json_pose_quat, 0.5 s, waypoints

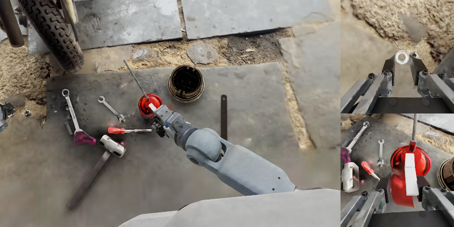R 398 86 142, 54 45 -71, 64 -77 0, 36. L 472 618 82, 29 22 -93, 65 -76 3, 24. Camera 110 57 1192, 26 -3 -96, -10 -99 0
{"right": {"position": [0.398, 0.086, 0.142], "rotation": [0.129, -0.871, -0.312, -0.357], "gripper": 0.036}, "left": {"position": [0.472, 0.618, 0.082], "rotation": [0.052, -0.921, -0.344, -0.177], "gripper": 0.024}}

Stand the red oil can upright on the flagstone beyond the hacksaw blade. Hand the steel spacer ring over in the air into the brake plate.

{"right": {"position": [0.381, -0.021, 0.174], "rotation": [0.114, -0.886, -0.276, -0.354], "gripper": 0.000}, "left": {"position": [0.446, 0.533, 0.132], "rotation": [-0.053, -0.937, -0.318, -0.135], "gripper": 0.000}}
